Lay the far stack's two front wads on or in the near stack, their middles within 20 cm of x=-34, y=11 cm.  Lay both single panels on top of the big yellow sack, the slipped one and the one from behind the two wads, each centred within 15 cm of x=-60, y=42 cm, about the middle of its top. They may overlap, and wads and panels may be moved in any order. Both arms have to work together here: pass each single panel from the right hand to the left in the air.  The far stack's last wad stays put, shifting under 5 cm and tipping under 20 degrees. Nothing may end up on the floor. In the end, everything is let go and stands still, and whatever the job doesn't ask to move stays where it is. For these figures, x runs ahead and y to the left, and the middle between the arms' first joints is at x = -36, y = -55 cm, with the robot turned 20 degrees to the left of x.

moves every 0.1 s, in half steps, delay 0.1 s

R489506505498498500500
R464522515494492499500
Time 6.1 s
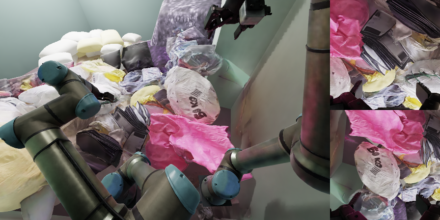C551 R551547372501587549400501501088 L415623369499589546400499499087

R421546533490482499500
R380574550484474498500
R344602563478464497500
R319632570474458498500
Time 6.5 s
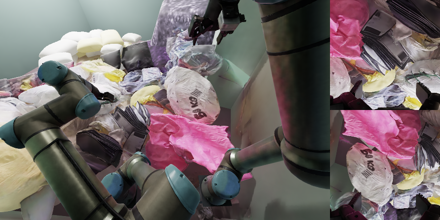C551 R536557379497591542401501489088 L415623369499589546400499499087

R300662573472450500500
R292690572471446504500
R289714566471440508500
R297734554470438512500
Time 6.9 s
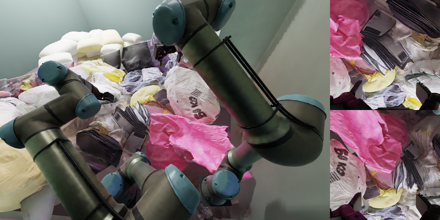C551 R500586391485596523409496459088 L415623369499589546400499499087

R375656531481458509500
R386664521482458512500
R383686512482454516500
R352760506475438523500
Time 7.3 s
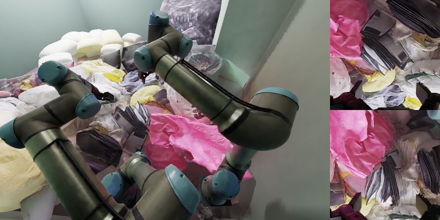C551 R474619397474597503426483435088 L415623369499589546400499499087

R376752491476440527500
R402740476479444531500
R424722463483450532500
R448698454485456532500
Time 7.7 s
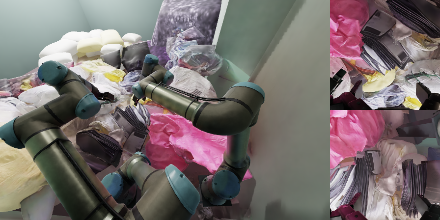C551 R452664395462590478459462417088 L415623369499589546400499499087

R467672449488460531500
R481644451490466529500
R490612456493474523500
R495580465496482518500
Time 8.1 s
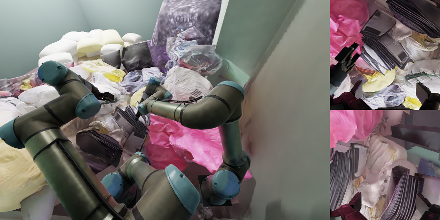C551 R446694386453579461488451414088 L415623369499589546400499499087

R499548478496490512500
R499522490499496506500
R500506498
hold
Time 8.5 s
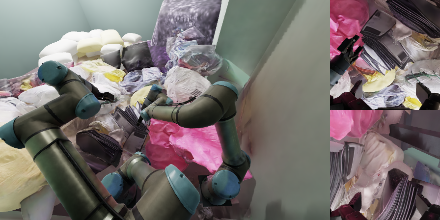C551 R445702383450575457497449414088 L415623369499589546400499499087

hold
hold
R511550512501506492500
R540660532501518476500
R573760544504532460500
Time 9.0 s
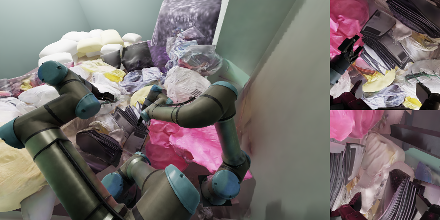C551 R446707384451577458494449414088 L415623369499589546400499499087

R560696533502524470500
R546632517503518478500
R519546507501506492500
R516538504501504494500
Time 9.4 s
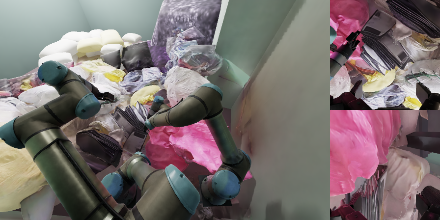C551 R456739389460585466473454416088 L415623369499589546400499499087

hold
hold
hold
hold
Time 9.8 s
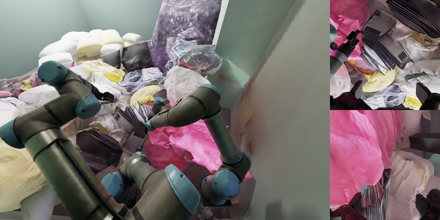C551 R457741389461586466472454416088 L415623369499589546400499499087

R498508500500500500460 L500500500499484496465
R494512497500500500460 L500500500495470491465
R493516495500500500460 L500500500493458489465
R491514493500500500460 L498500500493458489482
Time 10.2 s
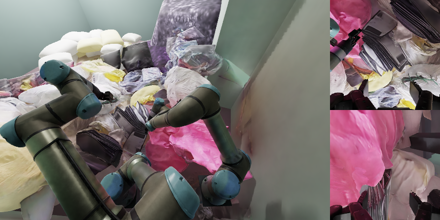C551 R456743389461586466472454416062 L416623368496589545401502487062

R493516495500500500473 L498500500495456489500
R493514495500500500480 L498500500495456489500
R495516495500500500493 L500498500493458489500
R493512495 L500498500493458489500
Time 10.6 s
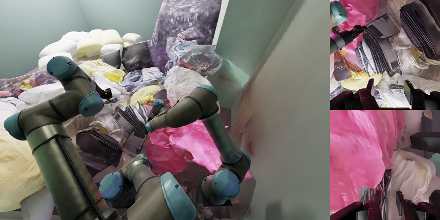C551 R455745388461586466472454416027 L415623368491591540408508461052

R495514493 L500498500493458489500
R495512493 L498500500495458489500
R497510495 L500500500497474494500
R497508495 L500500500497474494500
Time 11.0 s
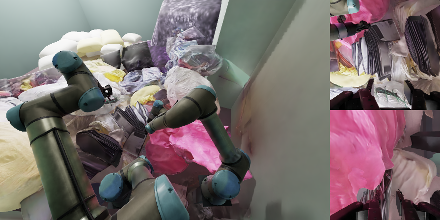C551 R454747387461586466472454416027 L415623368488593534422512439052

R496508497 L500500500495472493500
R496508497 L498500500495472491500
R496508497 L500500500497474492500
R494506497 L500500500497474494500
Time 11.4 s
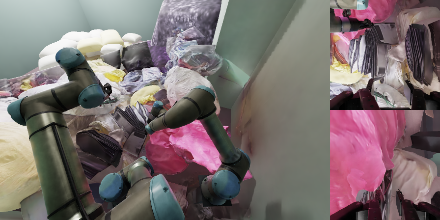C551 R454749387461586466472454416027 L415623368487595529433514427052

R494506497 L500498500497472494500
R496506497 L500500500495474493500
R496506497 L500498500497474494500
R496506497 L500500500497474494500
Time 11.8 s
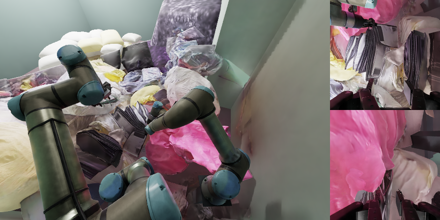C551 R453750387461586466472454416027 L415623368487596525447514416052

R498504498 L500498500499482496500
R498504498 L500500500497480494500
R498504498 L500500500497478494500
R496506497 L500500500495472493500
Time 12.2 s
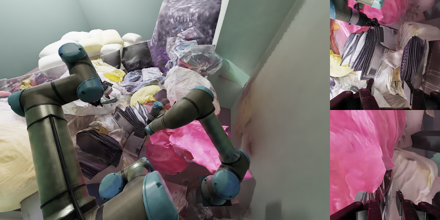C551 R453750386461586466472454416027 L415623368487597522460515410052

R498506498 L500500500497482495500
R498506498 L500498500497480495500
R498504498 L500500500497474494500
R498504498 L500498500497472494500
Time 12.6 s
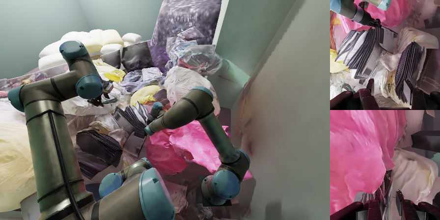C551 R453751386461586466472454416027 L415623368488598518473514405052

R496504497 L500500500495468491500
R498506498 L500500500495466489500
R498504498 L500500500493458489500
L500500500495458489500
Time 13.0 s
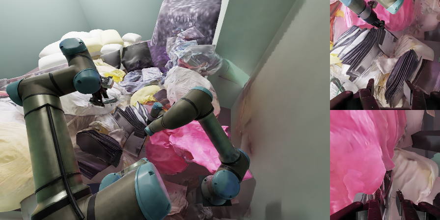C551 R452752386461586466472454416027 L415623368490599512494512401052

R498502498500502500473 L498498500497472494500
R498502498500502500473 L500500500499488496500
R498502498500500500475
R500502500500500500491
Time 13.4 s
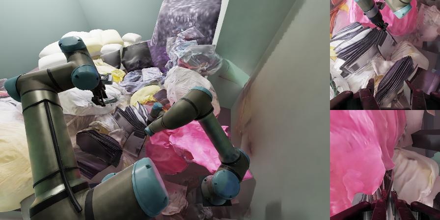C551 R452752386460586467471454416007 L415623368492599509510510401052

hold
hold
hold
hold
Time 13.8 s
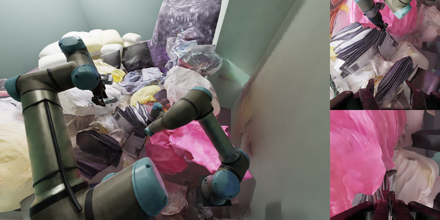C551 R452752386460586467471454416003 L416623368493599509510510401052

R507478509
R512454518
R517434527
R514430528
R524412530
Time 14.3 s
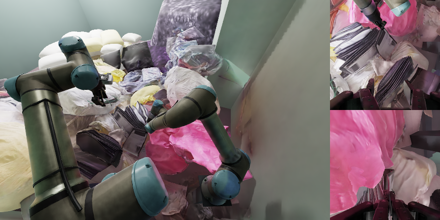C551 R454745388461586466471454416003 L415623368493599509510510401052

R534392531
R544376532
R544376532
R546374533
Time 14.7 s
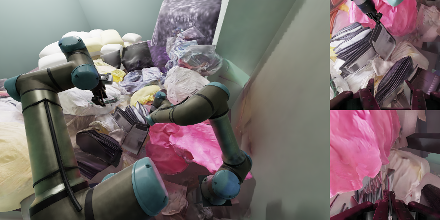C551 R461727394461586466471454416003 L415623368493599509510510401052

R544374530
R546374531
R544376530
R546374531
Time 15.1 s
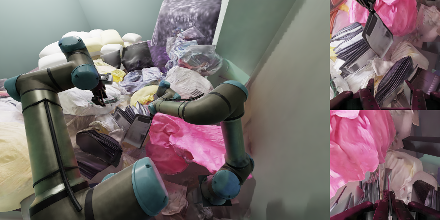C551 R469706399461586466471454416003 L415623368493599509510510401052

R546376531
R546374531
R546376531
R530418518
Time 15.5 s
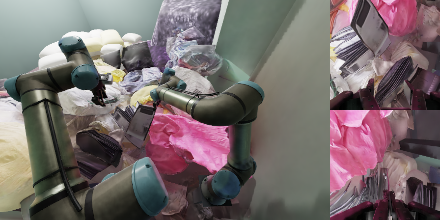C551 R477684404461585466471454416003 L415623368493599509510510401052

R515462508
hold
hold
hold
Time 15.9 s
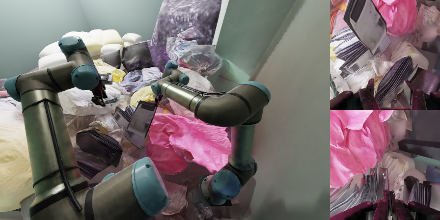C551 R480677406460586467471454416003 L415623368493599509510510401052

hold
R486464498511494508497 L517478521
R474428498524488515497 L533458539
R464398495533482523497 L549442555
R464400495533482523497 L549444553
R465400493531482523497 L549444555
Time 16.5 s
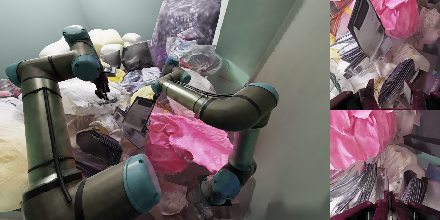C551 R476664406454586476482464408003 L421616374493599509510510401052

R462400495531484523497 L549444555
R462400495533484523497 L549444555
R462400495533484523497 L549442553
R463400493533484523497 L549442553
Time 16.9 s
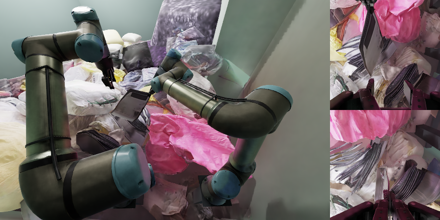C551 R470646405444582488495482402003 L430605384493599509510510401052

R465398493531484523497 L549444553
R463396493533482525497 L549444555
R465398493533482523497 L549444553
R476434497522488515497 L532464535
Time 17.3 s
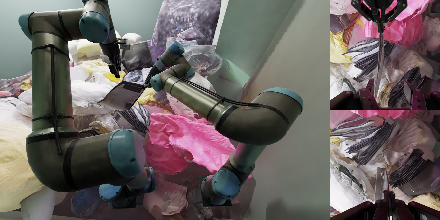C551 R463628404434575497507503400003 L438595394493599509510510401052

R488470498509496505497 L514486514
hold
hold
hold
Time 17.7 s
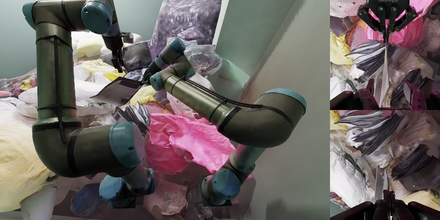C551 R461622404430572500510510401003 L441592397493599509510510401052

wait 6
R503474496
R505446495
R505424493
R505422493
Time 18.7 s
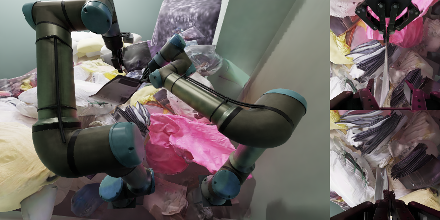C551 R461617403431572500510510401003 L441592397493599509510510401052

R507424493
R507424493
R507450495
R505476497
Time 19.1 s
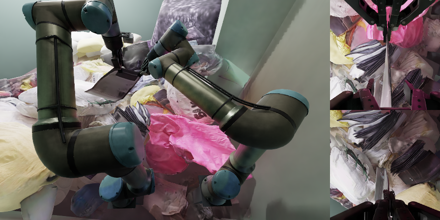C551 R462604402431572500510510401003 L441592397493599509510510401052

hold
hold
L500500500500500500460
L500498500500500500460
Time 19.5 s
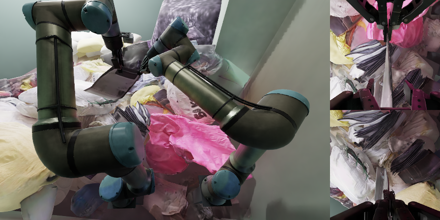C551 R463602402431572500510510401003 L441592397493599509510510401052

L500498500500500500460
L500498500500500500464
L500500500500500500480
L500500502500500500488
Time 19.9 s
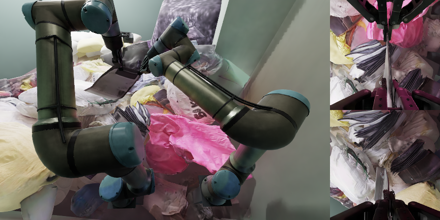C551 R463602402430572500510510401004 L441591397493599509510510401009

L500500500500500500493
L500500500500500500493
R500500500500500500514 L500500500500500500493
R500498502500500500514
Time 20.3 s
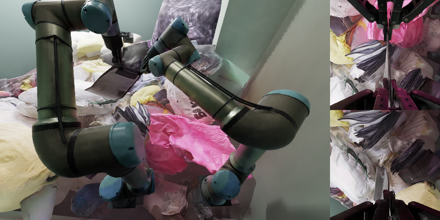C551 R463602402430572500510510401004 L441591397492599509510510401007

R500498500500500500514 L500498500
R500498500 L500496500
R526478502496506499500 L470470500509490509500
R554456501494512499500 L438446497518482517500
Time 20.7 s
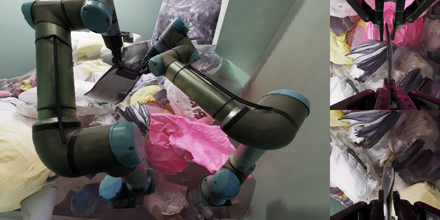C551 R463602402430572500510510401018 L441591397492599509510510401003

R577436501494516499500 L412426496525474522497
R577436499494516499500 L408424493527474522497
R577434501494516499500 L410424494527474522497
R576434503494516497500 L410424492527474524497
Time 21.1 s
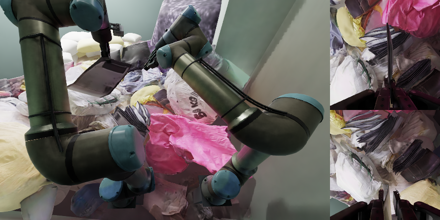C551 R475592402431573504501506400018 L427579396477595521522526406003

R577434501494516497500 L412424492525474522497
R577436501494516497500 L410424492525474522497
R577436501494516499500 L410424494525474522497
R577436501496516499500 L410422492525474522497
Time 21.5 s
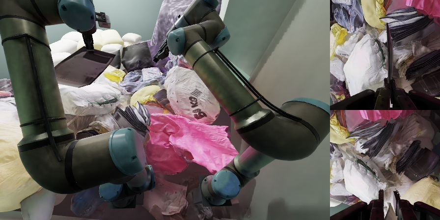C551 R489581402433574508491502400018 L411565395461587531531544416003

R577436501494516499500 L410424492525474522497
R577436501494516499500 L410422492525476522497
R548460501496510499500 L442450494518484515497
R520484501 L474478496507492507497
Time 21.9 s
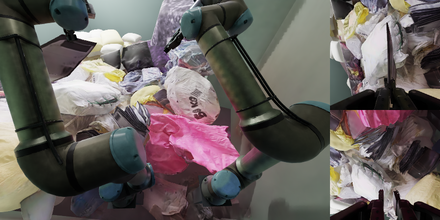C551 R503570402434575512481499402018 L395552394445575536536561429003

hold
hold
hold
hold
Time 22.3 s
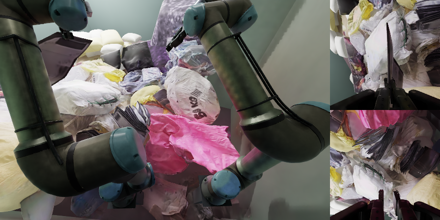C551 R504569402435575512480499402018 L394551394443573536536562431003

hold
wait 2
L491500505
L470502514504496499497
L435502529510492499497
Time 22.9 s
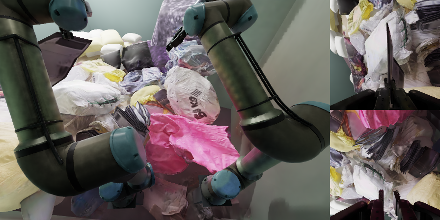C551 R504569402435575512480499402018 L393551395443573536536563431003

L395504540516486498497
L358506547520482499497
L320506544524478501497
L285506535528476504497
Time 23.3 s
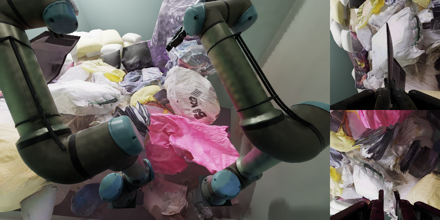C551 R504569402435575512480499402018 L374551402440570539542569442003

L253506516529474508497
L229506489531474510497
L211504456530472514497
L202504418530472518497
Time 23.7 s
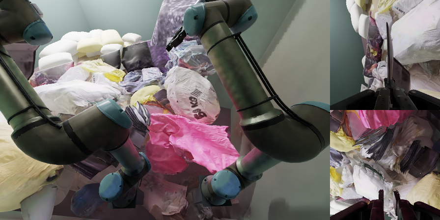C551 R504569402435575512480499402018 L329551403430559541546581463003

L307504437518482513497
L312504413516482516497
L298502381515480520497
L318504388514482518497
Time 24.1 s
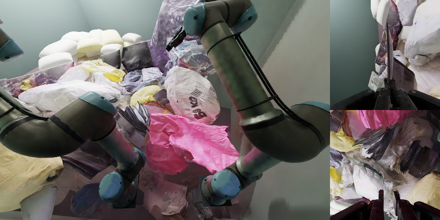C551 R504569402435575512480499402018 L289551390419546538541589480003

L334506372512484518497
L336506346511482522497
L352504356509482519497
L377508356506484517497
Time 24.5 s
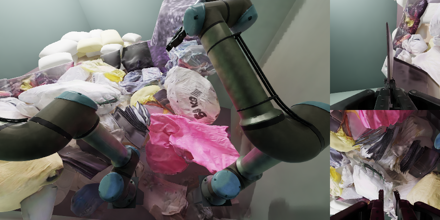C551 R504569402435575512480499402018 L256552364410531530530595493003

L385506343503486519497
L357508280504480527497
L392512305503484523497
L420512333500486518497
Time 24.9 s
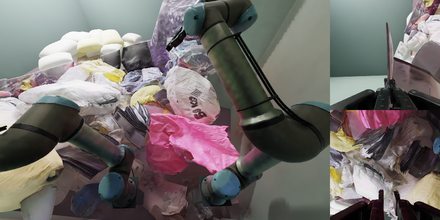C551 R504569402435575512480499402018 L235552334404518522518598498003

L447510375498490514497
L469508421499492508497
L487506466
L495504489
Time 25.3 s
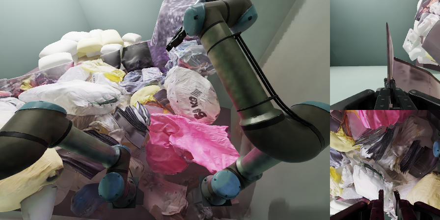C551 R504569402435575512480499402018 L226553313402510516510599498003

hold
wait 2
L501506496
L506518497
L515540494
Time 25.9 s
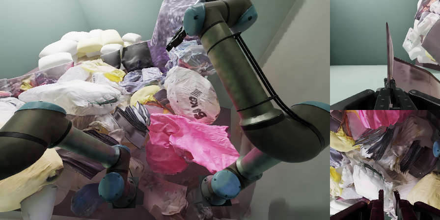C551 R504569402435575512480499402018 L225554312402510515510599499003

L529558492
L542576490
L554594489
L566606489498500498497
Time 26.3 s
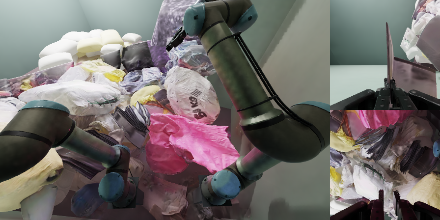C551 R504569402435575512480499402018 L230566311402511515510599499003

L580618489
L594624491
L608630493
L618630494500500498497
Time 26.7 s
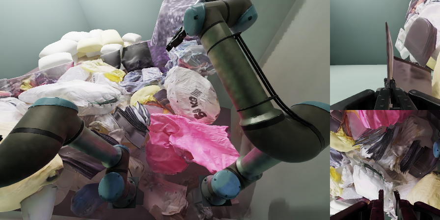C551 R504569402435575512480499402018 L245588309402512515512599498003

L626626497
L629622500
L627620500498500498495
L621606501498500498494
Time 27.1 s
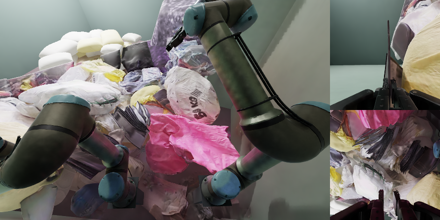C551 R504569402435575512480499402018 L267611309402513516512599498004

L613584504
L596568505
L574550504
L546530502
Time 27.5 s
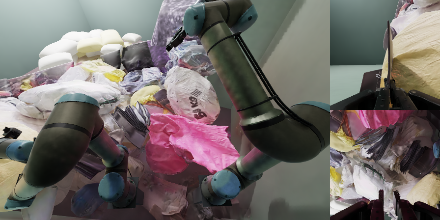C551 R504569402435575512480499402018 L286626310402513516513599498003

L520512501
L506502501
hold
hold
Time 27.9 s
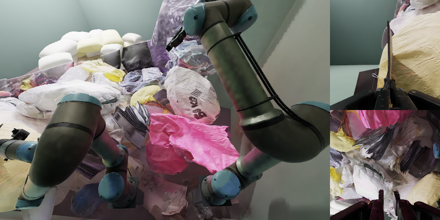C551 R504569402435575512480499402018 L290629310402513516513599498003

hold
L502498500500500498536
L502498500500500498536
L502496500500500498536
L500496500500500500524
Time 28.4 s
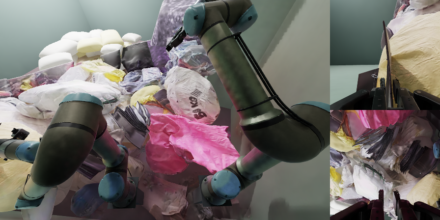C551 R504569402435575512480499402018 L291629310402514516514599498022

L521482497500500500510
L543468494
L560456490
L560456490
